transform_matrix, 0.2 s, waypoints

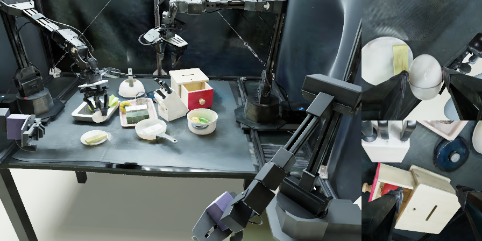R 62 -89 225, 15 17 -97, 63 75 23, 59. L -172 123 111, -22 -29 -93, -59 -72 36, 37. Camera -1017 -215 598, 86 6 -51, 7 -100 0
right matrix: -0.763 0.628 0.154 0.062 0.646 0.745 0.166 -0.089 -0.010 0.226 -0.974 0.225; gripper: 0.059
left matrix: 0.777 -0.590 -0.218 -0.172 -0.629 -0.722 -0.288 0.123 0.012 0.361 -0.932 0.111; gripper: 0.037

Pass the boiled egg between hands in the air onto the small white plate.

right matrix: -0.413 0.910 -0.023 0.132 0.897 0.411 0.160 -0.065 0.155 0.045 -0.987 0.207
left matrix: 0.716 -0.676 -0.175 -0.165 -0.698 -0.697 -0.166 0.167 -0.010 0.241 -0.971 0.083; gripper: 0.033
